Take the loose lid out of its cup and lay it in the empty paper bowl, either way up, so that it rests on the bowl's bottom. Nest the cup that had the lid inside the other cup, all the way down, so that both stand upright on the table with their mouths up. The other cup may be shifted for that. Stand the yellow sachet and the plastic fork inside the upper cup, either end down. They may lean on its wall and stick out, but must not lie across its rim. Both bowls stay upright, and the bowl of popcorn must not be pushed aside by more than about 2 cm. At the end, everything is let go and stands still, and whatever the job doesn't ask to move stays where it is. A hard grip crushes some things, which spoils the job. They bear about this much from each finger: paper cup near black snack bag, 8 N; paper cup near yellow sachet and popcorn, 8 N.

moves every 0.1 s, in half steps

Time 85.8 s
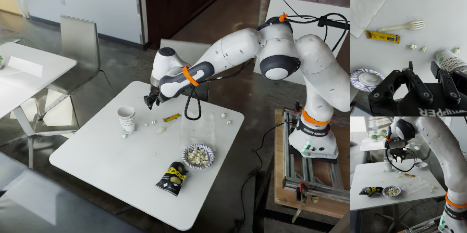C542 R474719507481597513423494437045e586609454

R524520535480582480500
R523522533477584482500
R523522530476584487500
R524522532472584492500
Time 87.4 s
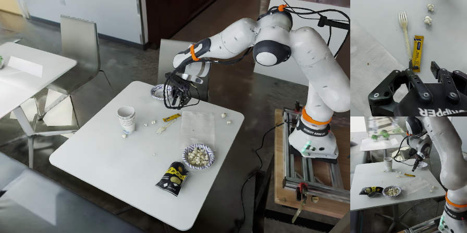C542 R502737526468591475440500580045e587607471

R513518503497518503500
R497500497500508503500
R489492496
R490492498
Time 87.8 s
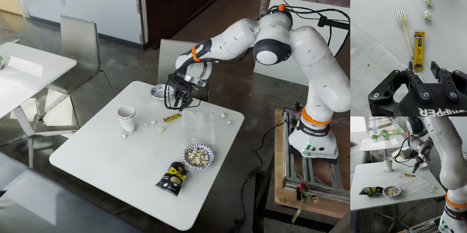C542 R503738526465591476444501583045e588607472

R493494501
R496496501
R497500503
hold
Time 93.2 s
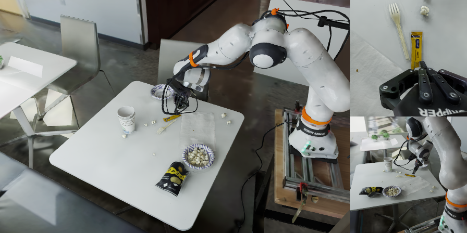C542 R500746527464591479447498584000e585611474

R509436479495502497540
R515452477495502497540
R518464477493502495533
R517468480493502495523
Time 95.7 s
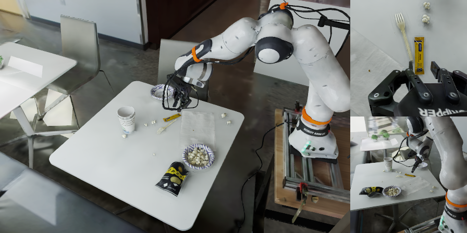C542 R501738524464591478447500585045e588606471

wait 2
R507502505515486480509
R514502507529472460509
R518506509543462443507
R515508503549460438500
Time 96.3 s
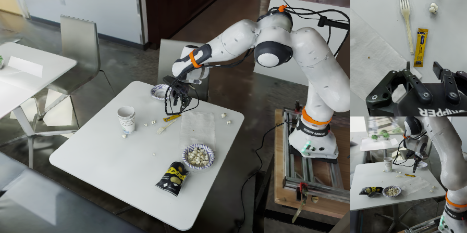C542 R504737526480597484438500578054e587607469

R508512501538472455500
R504512502524484472500
R506510508511494485500
R510502515504500492500
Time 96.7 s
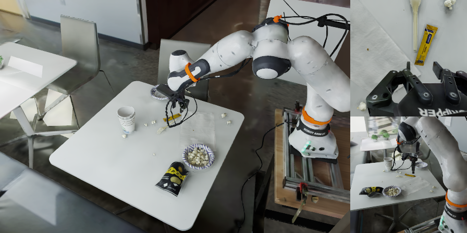C542 R504740525498600500428499569053e584612460

R510494512500502494500
R507492505
R504494499
R500496494
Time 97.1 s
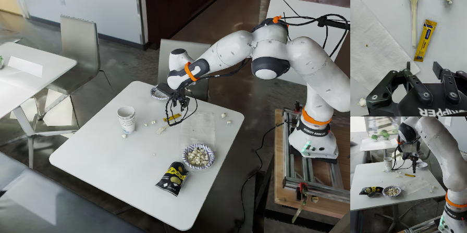C542 R505739526500600500428500570053e583613460

R500500494
R502500496
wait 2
R492522499
R484542503
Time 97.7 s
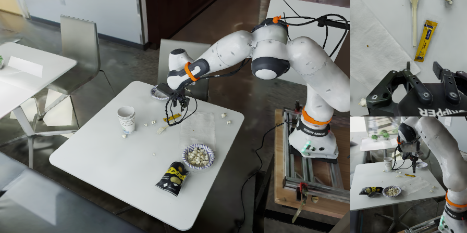C542 R505739526501600500428501570053e583613460

R483556501
R483564504501502502500
R485558507
R484548508
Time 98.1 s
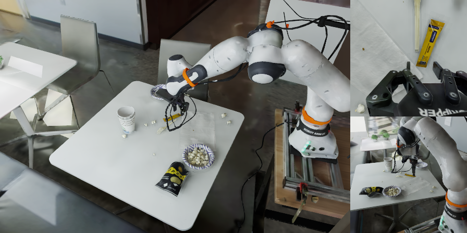C542 R505747525504600500428503570053e581618461

R487534506501502507500
R490526503499502508500
R493518501499502508500
R496514498499502508500
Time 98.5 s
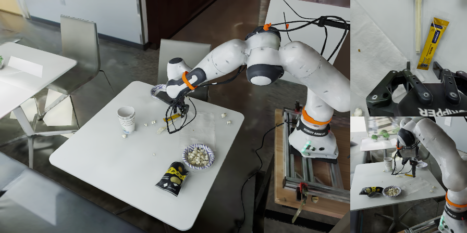C542 R505750525504600500428503570053e580620461

R494512500499502508500
R494512500499502508500
R496512501499502508460
R496510501499502508460
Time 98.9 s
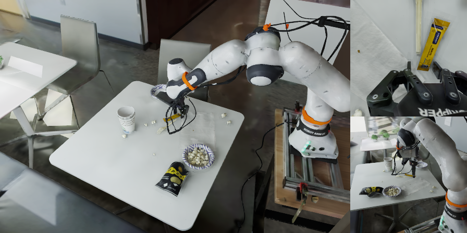C542 R505750525504600500429502570051e580620461

R497510503499502508460
R497508503499502508460
R496508501498502507469
R498508501500500506472
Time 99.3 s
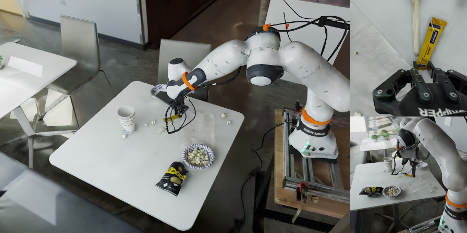C542 R504751526502600500430501571028e579620461

R502508499498498504472
R503508497498498501472
R505506496
R505506496
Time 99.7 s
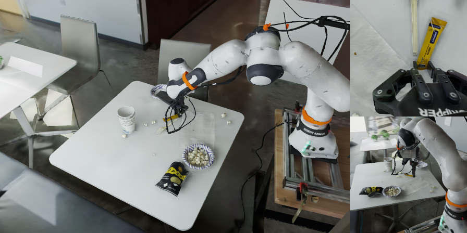C542 R504751526500600501430500571028e580620462

R505506496
R505506496
R505506496
R505506496
R505506496
R505506496
R505506496
R505506496
R505506496
R505506496
R505506496
R505506496
R505506496
R505506496
R505506496
R503470495
R503436495499496498490
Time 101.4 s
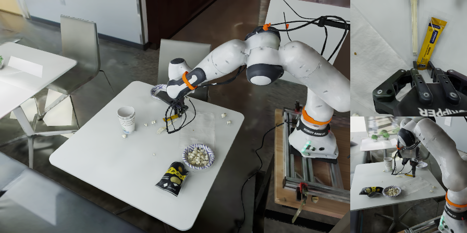C542 R504750526500600500430500571028e580619461

R485390489512486490490
R469350482523474481490
R449324470537462469490
R429316463547458463490
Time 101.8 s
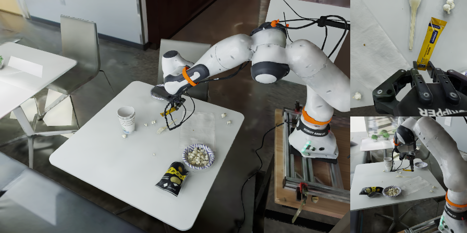C542 R498733524506599511420498559028e582615456

R419330466559454464490
R414346473567454465490
R412366482572454468490
R409380491578454471490
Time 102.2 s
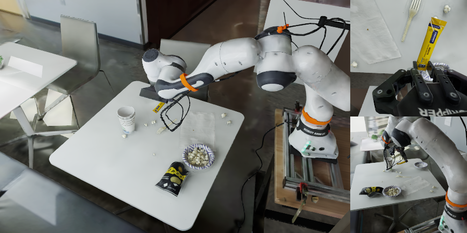C542 R486712516513591539406498535027e584616446

R403390493582452476490
R399392491584452482490
R395394486585452489490
R390392480586450496490
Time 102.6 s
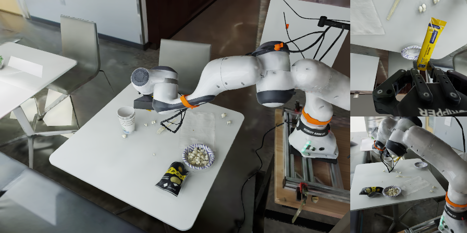C542 R473701513505571570400499508027e582625437

R384394477585448502490
R380396472585448507490
R374410465583448512490
R365424457582448514490
